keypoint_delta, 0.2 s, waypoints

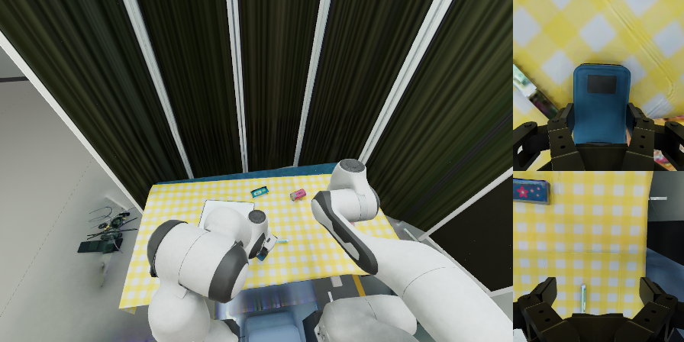R 278 770 409, 2 100 0, 9 0 -100, 85. L -13 1041 391, -1 100 -1, -60 -1 -80, 50. Camera 1071, -2 75 66, 100 2 0

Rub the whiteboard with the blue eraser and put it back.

L500501500488500485513499519
